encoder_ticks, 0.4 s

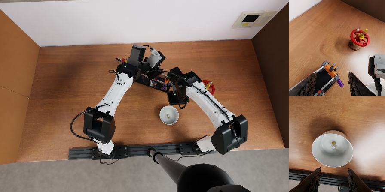R joints 24 93 75 -75 -6 20, 241 -121 154, -10 7 -99, 7 -100 -7, 34. L joints -24 107 91 -29 39 17, 406 -52 250, 24 -80 -55, -88 -41 22, 40. Camera 29 56 949, 31 -2 -95, -5 -100 0
2318,3110,2899,1194,1979,2274,34,1771,3265,3081,1719,2493,2241,40

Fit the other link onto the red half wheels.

2455,3028,2686,1357,2037,2322,34,1771,3263,3075,1728,2490,2237,40
